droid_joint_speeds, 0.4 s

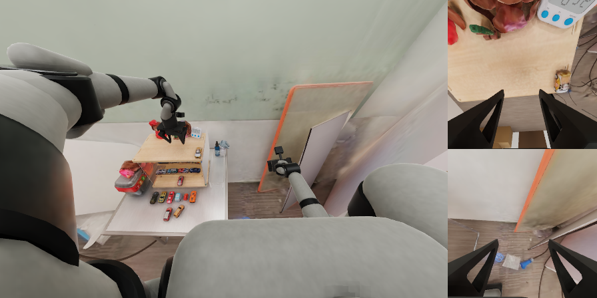R joints 7 15 1 -97 0 41 0, 580 -292 64, 72 -15 -68, 0 -98 22, 89. L joints -80 35 -77 -56 106 73 11, 519 273 313, 0 1 -100, -13 -99 -1, 62. Torso joints 650. Base. Camera 67 61 693, 72 -1 -69, -2 -100 0

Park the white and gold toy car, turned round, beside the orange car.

[0.00, 0.00, 0.00, 0.00, 0.00, 0.00, 0.00, 0.01, 0.00, 0.00, 0.00, 0.00, 0.00, 0.00, 0.00, 0.30, 0.000, -0.011, -0.047, 0.000]
